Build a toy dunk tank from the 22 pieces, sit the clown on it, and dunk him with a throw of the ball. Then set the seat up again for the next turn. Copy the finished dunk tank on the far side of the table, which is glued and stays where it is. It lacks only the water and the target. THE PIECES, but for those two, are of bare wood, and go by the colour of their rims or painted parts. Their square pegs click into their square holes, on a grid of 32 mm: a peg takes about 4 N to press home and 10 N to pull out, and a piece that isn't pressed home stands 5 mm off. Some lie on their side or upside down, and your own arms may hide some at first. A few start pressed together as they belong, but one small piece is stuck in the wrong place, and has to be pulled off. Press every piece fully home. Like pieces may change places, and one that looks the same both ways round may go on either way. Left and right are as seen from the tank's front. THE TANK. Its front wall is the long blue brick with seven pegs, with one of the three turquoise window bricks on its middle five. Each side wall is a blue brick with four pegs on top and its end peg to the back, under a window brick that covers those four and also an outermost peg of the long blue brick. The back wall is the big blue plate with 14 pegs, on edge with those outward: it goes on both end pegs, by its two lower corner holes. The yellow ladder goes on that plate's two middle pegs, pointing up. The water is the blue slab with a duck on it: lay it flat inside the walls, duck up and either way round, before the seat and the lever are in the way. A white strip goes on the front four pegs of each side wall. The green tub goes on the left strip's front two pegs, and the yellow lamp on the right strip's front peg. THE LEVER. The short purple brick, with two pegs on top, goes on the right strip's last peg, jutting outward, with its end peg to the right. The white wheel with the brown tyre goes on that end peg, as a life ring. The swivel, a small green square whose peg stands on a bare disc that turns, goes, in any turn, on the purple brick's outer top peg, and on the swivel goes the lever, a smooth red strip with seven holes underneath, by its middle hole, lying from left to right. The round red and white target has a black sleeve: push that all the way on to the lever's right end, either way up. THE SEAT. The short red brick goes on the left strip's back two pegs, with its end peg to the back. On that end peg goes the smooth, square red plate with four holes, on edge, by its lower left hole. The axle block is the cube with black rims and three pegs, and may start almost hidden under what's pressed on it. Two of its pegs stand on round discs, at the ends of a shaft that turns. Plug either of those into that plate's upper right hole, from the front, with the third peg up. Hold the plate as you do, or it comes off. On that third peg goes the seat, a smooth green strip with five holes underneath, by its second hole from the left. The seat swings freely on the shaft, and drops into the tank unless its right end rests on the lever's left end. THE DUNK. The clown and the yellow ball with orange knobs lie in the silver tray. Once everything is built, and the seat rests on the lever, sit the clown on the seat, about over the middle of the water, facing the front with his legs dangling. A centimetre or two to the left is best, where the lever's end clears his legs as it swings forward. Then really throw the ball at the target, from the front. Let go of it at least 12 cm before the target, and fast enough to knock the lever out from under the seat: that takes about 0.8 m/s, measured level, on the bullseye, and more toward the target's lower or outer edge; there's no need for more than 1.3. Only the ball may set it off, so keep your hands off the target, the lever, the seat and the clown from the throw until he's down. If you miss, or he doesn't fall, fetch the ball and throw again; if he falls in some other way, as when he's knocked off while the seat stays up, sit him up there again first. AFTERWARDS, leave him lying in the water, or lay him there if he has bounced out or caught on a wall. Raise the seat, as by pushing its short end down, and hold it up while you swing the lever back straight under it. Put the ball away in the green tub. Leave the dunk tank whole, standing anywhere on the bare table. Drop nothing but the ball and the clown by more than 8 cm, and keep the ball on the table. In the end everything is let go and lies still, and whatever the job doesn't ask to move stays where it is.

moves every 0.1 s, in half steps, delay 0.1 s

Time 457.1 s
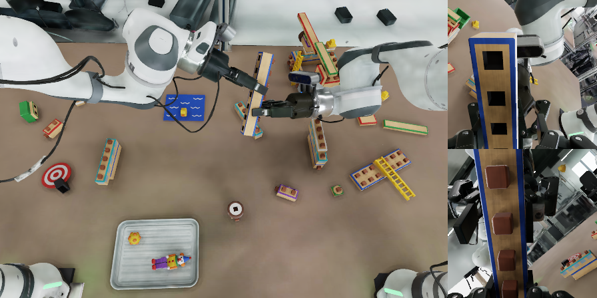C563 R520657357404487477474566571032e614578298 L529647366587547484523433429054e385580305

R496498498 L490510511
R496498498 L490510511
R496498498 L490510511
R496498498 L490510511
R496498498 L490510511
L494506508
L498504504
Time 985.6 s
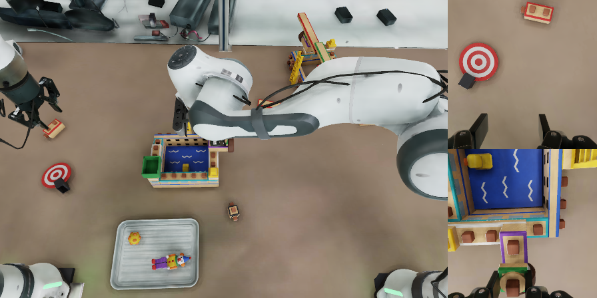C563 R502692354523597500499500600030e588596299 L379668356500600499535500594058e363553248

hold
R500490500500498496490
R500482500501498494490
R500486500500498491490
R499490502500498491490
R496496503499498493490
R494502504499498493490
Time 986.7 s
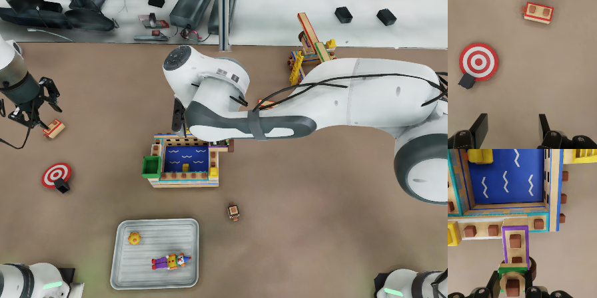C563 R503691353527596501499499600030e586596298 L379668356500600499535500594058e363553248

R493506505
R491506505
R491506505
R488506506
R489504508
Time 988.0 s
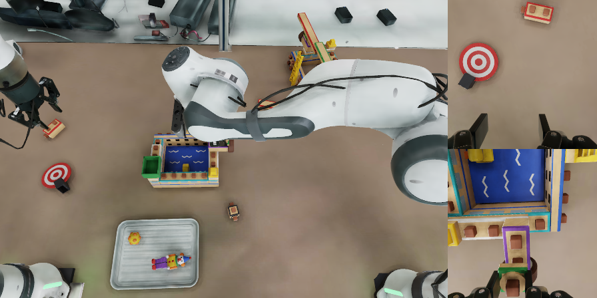C563 R503691353528596500499500600030e586597298 L379668356500600499535500594058e363553248

R491502509
R491502509
R491500509
R491500509
R491502509
R492502507
R492502507
R492502507
R492502507
R492502507
R492502507
R495502506
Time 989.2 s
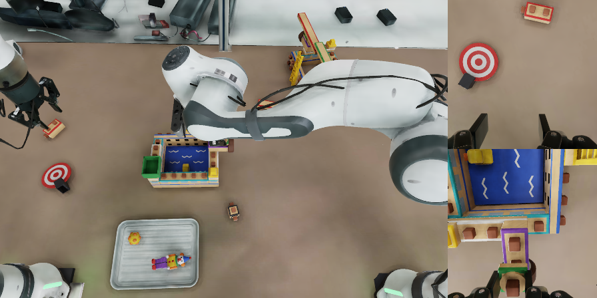C563 R502692354527596500499500600030e585598298 L379668356500600499535500594058e363553248

R497500505
hold
hold
hold
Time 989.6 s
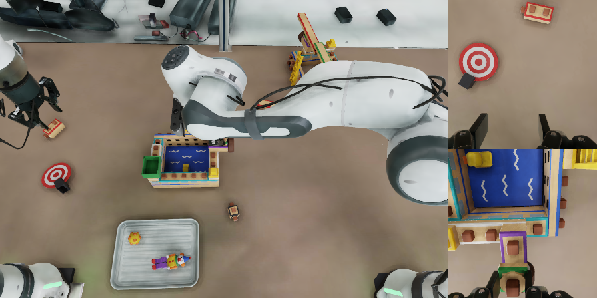C563 R501692354527596500499501600030e585599298 L379668356500600499535500594058e363553248

hold
hold
hold
hold
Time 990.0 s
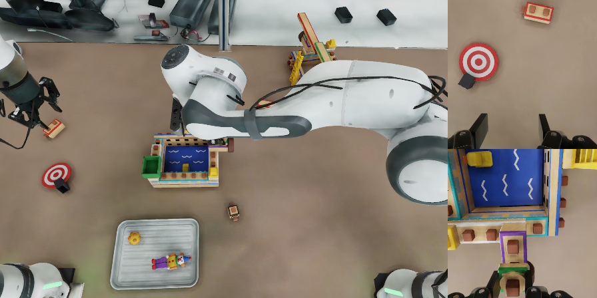C563 R501692354527596500499501600030e585599298 L379668356500600499535500594058e363553248

hold
R501506503
R502510501
R502514501
R501516503
R499512502
R498510504
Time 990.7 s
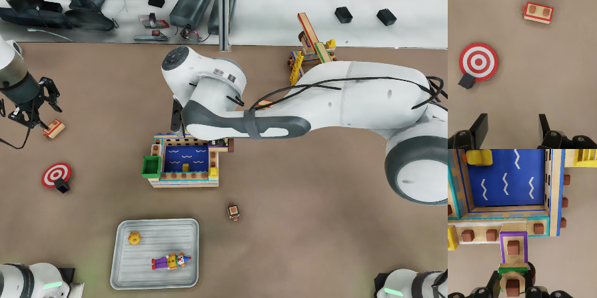C563 R502693354528596499499501600030e585599298 L379668356500600499535500594058e363553248

R496508503
R496506503
R496506503
R496504503
R496504503
R497502501
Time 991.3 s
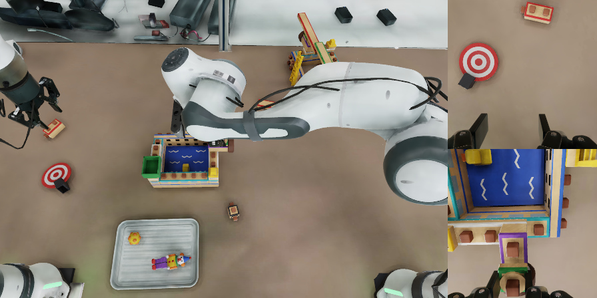C563 R502694354528596499498501600030e584600298 L379668356500600499535500594058e363553248

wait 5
R497508501
R497512501
R498518499
R498522499499502502490
R496526498
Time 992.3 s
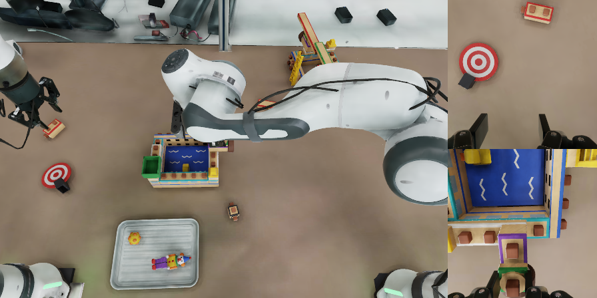C563 R502694354528596500498501600030e584600298 L379668356500600499535500594058e363553248

R496530498
R496528498
R496526498
R497524496
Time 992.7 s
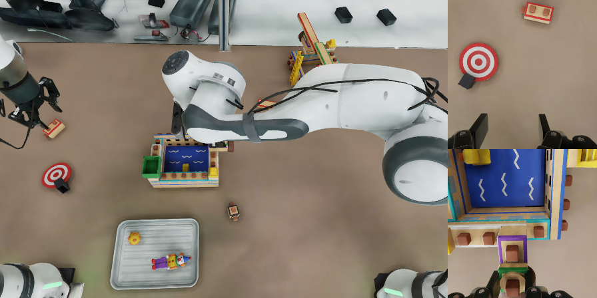C563 R502695354528596500498501600030e584600299 L379668356500600499535500594058e363553248

R497524496
R498520499
R498514499
R498510499
R497506501
R499506502
R499506502
R500506500
R497506501
R499506502
R499506502
R500506500
R500506500
R498506499
R500506500
R500506500
R499506502
R500506500
R499504502500500500490
R499502502
R499502502500500500514
R499502502500500500513
R499502502500500500513
R499502502500500500507
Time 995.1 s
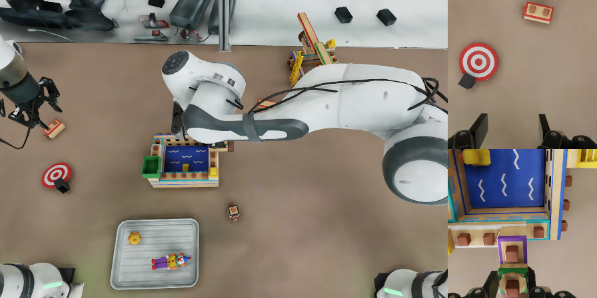C563 R502695354528596500498500600040e584600299 L379668356500600499535500594058e363553248

hold
hold
hold
hold
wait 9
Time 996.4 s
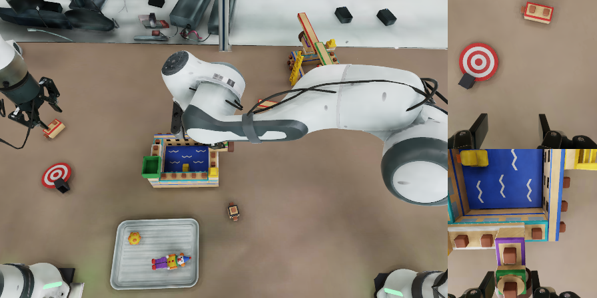C563 R501696355528596501498500600043e584600298 L379668356500600499535500594058e363553248

R502498496
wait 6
R493474497
R486450498
R502436519
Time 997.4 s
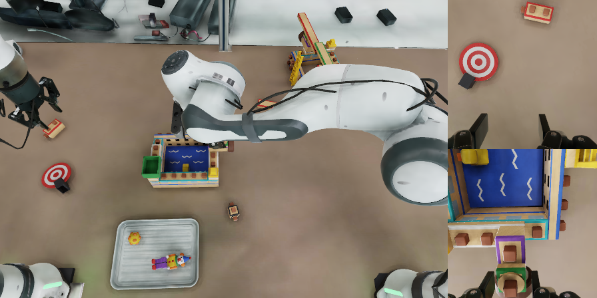C563 R502694355528596501498500600043e584601298 L379668356500600499535500594058e363553248

R519432538499504502500
R544458552499506502500
R563482559499508502500
R574500562499508502500
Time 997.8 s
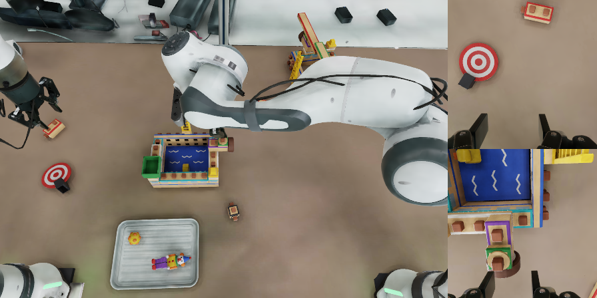C563 R504687361528596500499500600043e585600299 L379668356500600499535500594058e363553248

R564506546499508502500
R561510543499508502500
R561510543501508503500
R568512548501508503500
